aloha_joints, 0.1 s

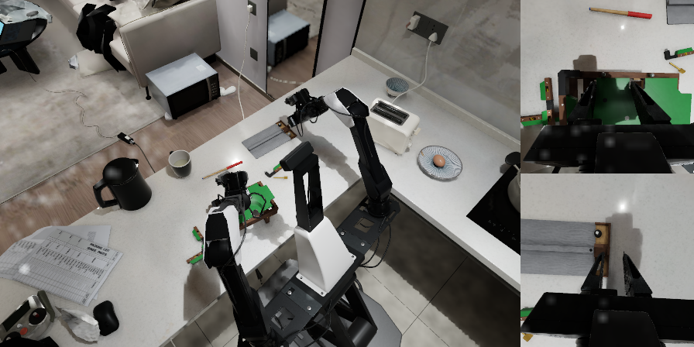R joints -10 109 -74 1 1 3, 484 -412 63, 57 -13 -81, -19 -98 3, 28. L joints -45 99 -65 6 23 -18, 353 82 120, 54 -25 -80, -28 -95 11, 54. Camera -158 469 1154, 41 -42 -81, -72 -69 0
[-0.785, 1.727, -1.139, 0.104, 0.405, -0.309, 0.53, -0.168, 1.901, -1.292, 0.017, 0.013, 0.050, 0.28]

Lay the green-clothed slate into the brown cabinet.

[-0.761, 1.716, -1.127, 0.101, 0.398, -0.295, 0.13, -0.168, 1.901, -1.292, 0.017, 0.013, 0.050, 0.28]
